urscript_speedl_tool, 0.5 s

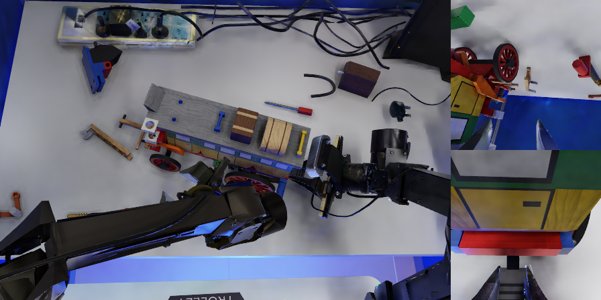R 186 814 290, -83 49 24, 28 0 96, 22. L -44 731 234, -45 69 56, -62 21 -75, 41. Camera 856, 5 92 38, 100 -6 0

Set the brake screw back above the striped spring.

speedl(in_tool([0.000, 0.000, 0.000, 0.00, 0.00, 0.00]), a=5) # right
rq_move(255) # right
speedl(in_tool([0.008, 0.064, 0.059, -0.53, 0.20, -0.42]), a=5) # left
rq_move(139) # left
